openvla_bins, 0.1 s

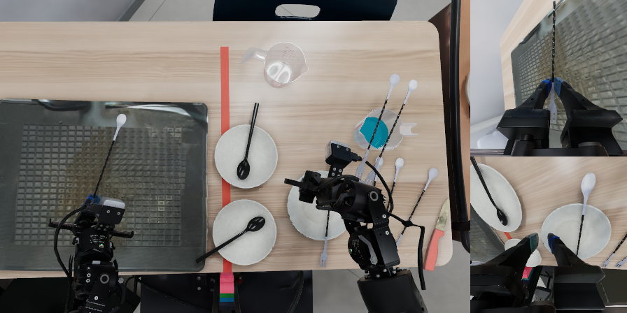R 155 64 784, -24 -4 97, 94 25 24, 16. L -304 89 776, -28 -68 68, 76 27 59, 4. Camera 857, 4 -7 -100

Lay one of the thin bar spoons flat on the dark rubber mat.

140 135 130 125 131 120 47 108 134 127 127 132 120 0
